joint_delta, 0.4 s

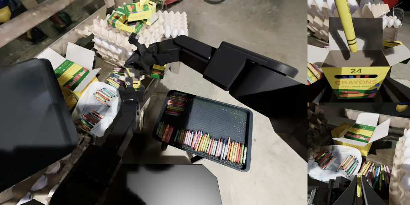R joints -58 5 70 -45 -44 47 9, 634 133 190, 6 90 -43, 100 -7 0, 6. L joints 10 0 -21 68 9 21 0, 634 124 56, 97 4 -24, 4 -100 0, 70. Torso joints 194. Base. Camera 219 24 596, 50 0 -86, 1 -100 1

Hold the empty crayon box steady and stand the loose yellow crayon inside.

R500496506503509500484494 L500500500500500500500494
